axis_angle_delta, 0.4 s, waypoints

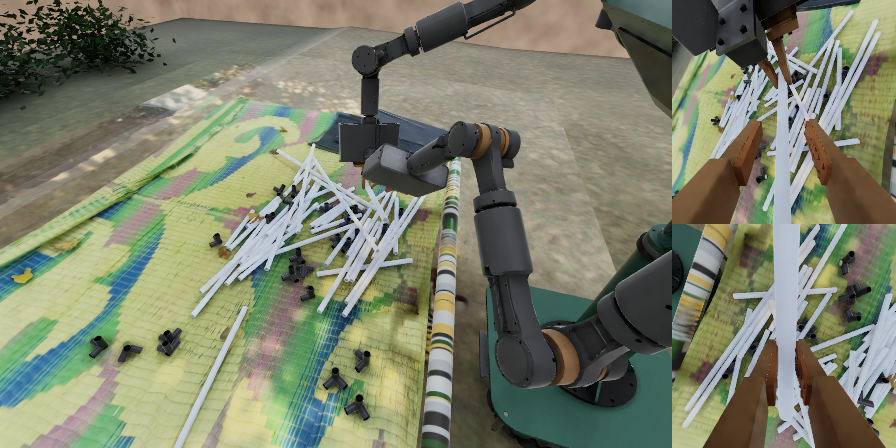R 499 -46 201, -11 33 -94, 92 38 3, 10. L 453 25 249, 47 -52 -72, -88 -28 -37, 30. Camera 366 661 668, 22 -73 -64, -96 -29 0

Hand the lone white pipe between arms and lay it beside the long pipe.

right position: 0.0 0.0 0.0; rotation: -0.95 -0.10 0.31 0.2; gripper: 0.5
left position: 1.1 1.2 -3.0; rotation: -0.05 0.54 -0.84 0.2; gripper: 3.0
